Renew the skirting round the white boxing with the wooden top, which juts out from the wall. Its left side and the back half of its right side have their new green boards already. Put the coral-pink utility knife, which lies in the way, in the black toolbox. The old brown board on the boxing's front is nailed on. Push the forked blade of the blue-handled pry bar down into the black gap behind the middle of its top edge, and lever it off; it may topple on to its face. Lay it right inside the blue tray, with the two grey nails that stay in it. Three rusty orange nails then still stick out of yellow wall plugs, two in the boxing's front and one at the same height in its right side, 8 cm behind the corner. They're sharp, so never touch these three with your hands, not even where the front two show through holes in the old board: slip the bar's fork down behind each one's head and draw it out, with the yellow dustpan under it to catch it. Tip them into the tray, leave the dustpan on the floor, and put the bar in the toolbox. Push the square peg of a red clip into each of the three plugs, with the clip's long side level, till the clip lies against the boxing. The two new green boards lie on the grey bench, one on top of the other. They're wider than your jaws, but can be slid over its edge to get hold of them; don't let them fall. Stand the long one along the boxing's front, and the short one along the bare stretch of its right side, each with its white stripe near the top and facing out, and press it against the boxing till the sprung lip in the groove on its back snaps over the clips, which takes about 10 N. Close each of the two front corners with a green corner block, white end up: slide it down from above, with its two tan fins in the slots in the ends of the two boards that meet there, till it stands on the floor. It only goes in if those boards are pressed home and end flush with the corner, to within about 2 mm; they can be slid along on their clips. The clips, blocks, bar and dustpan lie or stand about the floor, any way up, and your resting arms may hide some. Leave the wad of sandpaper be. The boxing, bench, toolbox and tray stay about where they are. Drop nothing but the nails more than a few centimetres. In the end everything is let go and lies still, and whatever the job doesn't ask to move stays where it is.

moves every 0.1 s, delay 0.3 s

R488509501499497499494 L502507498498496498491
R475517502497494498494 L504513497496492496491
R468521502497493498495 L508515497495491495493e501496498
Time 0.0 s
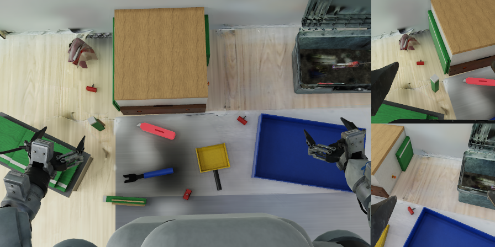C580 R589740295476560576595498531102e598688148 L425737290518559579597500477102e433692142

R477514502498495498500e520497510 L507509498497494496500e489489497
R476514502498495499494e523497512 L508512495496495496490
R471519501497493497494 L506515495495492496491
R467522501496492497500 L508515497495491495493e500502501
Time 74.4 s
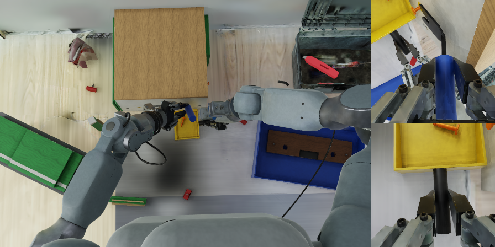C580 R520829309465593498492499600016e601689286 L504795318560569541507445583020e422728205

R504500502 L506500501
R502500502 L503500501
L502500501
L502500500
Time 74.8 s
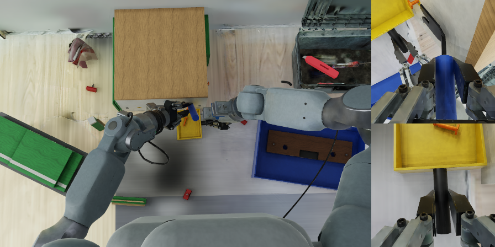C580 R522829310464593498492499600016e602689286 L506795318562567541505445583020e424729206

hold
hold
hold
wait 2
L500503501
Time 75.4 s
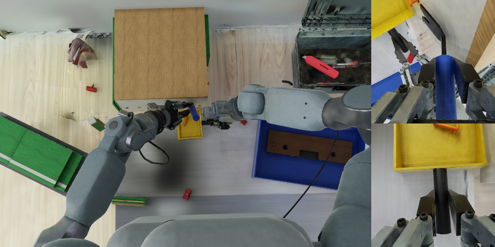C580 R522829310464593498492499600016e602689286 L507795319562567541505445583020e424729206

L499507502
L499510502
L499510501
L499512500
L498514500
L497515500
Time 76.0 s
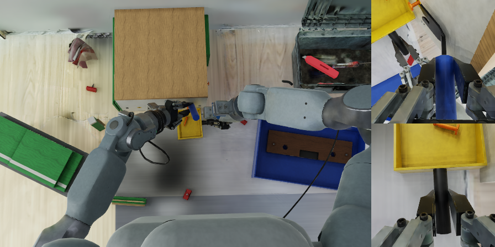C580 R522829310464593498492499600016e602689286 L507798319562567541505445583020e424729207

L497515500
L499510497
L500504494
L500501493
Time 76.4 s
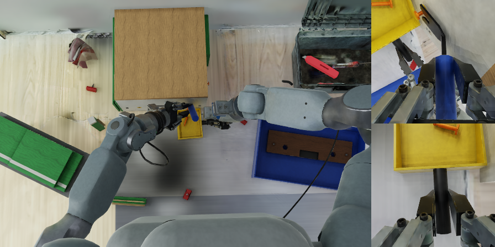C580 R523829310464593498492499600016e602689286 L506803320562567541505445583020e425730207

L500500492
L499501492
L499501491
L499502489
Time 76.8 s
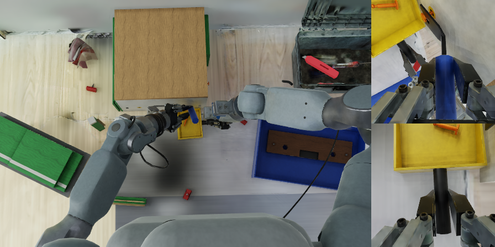C580 R523829310464593498492499600016e602689286 L506804318562567541505445583020e425730206

L500503488
L500502491
L499501493
L498501493
